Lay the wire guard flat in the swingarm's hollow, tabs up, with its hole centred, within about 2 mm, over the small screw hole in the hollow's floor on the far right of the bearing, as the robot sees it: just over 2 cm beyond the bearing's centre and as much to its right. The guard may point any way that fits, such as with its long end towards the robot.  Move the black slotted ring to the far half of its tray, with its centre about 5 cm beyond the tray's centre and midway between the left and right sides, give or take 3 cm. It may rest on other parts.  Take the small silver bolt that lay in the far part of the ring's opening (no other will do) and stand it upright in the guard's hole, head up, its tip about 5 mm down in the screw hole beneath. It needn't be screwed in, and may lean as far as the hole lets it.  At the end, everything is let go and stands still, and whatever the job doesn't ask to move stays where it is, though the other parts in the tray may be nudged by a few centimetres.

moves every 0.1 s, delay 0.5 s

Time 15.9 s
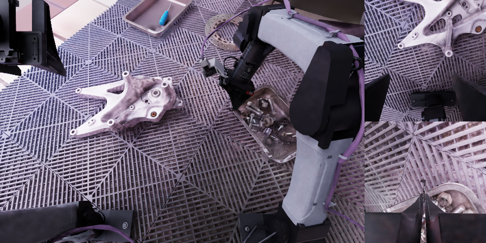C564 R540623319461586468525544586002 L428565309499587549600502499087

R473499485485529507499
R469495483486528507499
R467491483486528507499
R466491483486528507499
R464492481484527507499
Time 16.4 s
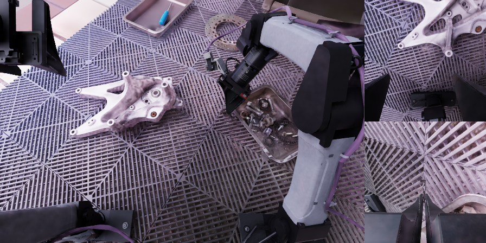C564 R534625316447578468544558569002 L428565309499587549600502499087

R463493479483527507499
R463493480482527507499
R466493479481527507499
R468494480481527507499
R478492484483520505499
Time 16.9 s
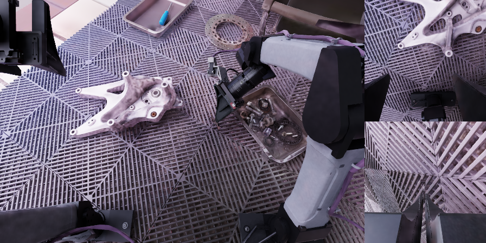C564 R524628311432570479558569543002 L428565309499587549600502499087

R484496486485514504499
R488502491490509503499
R490504492493506503499
R493505493495504502499
R495505495496503502499
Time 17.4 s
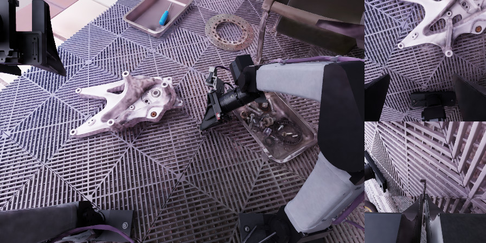C564 R511630305422563493562578513002 L428565309499587549600502499087

R496507495497501501499
R497508495497501501499
R498511495
R498513494496500501499
R498512493496500501499
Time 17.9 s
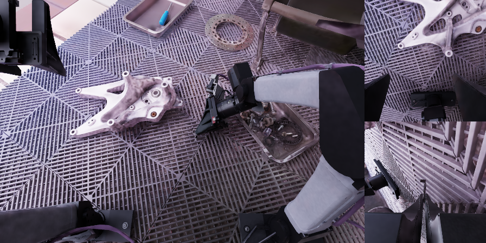C564 R510632304421561495561579505002 L428565309499587549600502499087

R498509494497500501499
R498506495
R498505495
R498505495
R498505495
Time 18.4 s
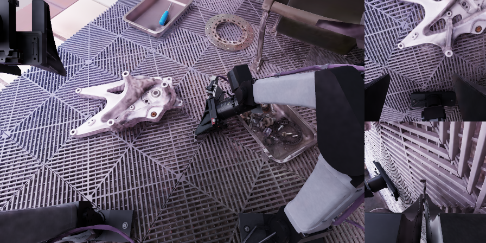C564 R509635304421561495561579505002 L428565309499587549600502499087

R498504496
R498502497
R499500498
hold
hold
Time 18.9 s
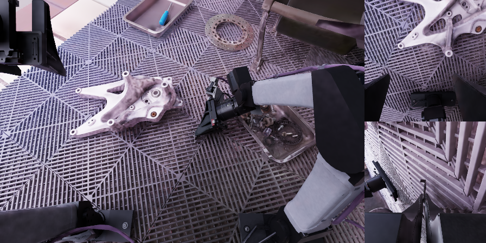C564 R509636303420560495560580504002 L428565309499587549600502499087

hold
R500500500500500499514
R500500500500500499511
R500500500500500499507
hold
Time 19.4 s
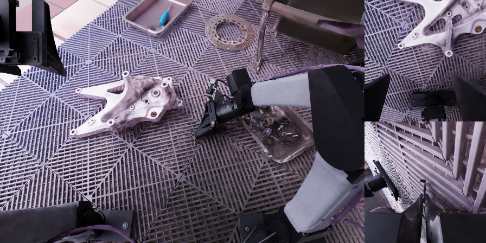C564 R509636303420560494560580503002 L428565309499587549600502499087

hold
hold
hold
hold
R507494501
R514487502
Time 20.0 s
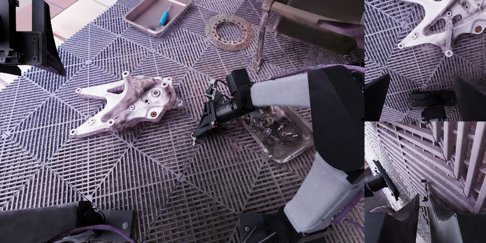C564 R509636303420560494560580503012 L428565309499587549600502499087

R519478507503500498500
R521469515508500498500
R520457521513499493506
R518452520514498488506
R516456519515498487500
R520468518513501487500 L514506497497502500488
R524479514510504487500 L527512495495504499488
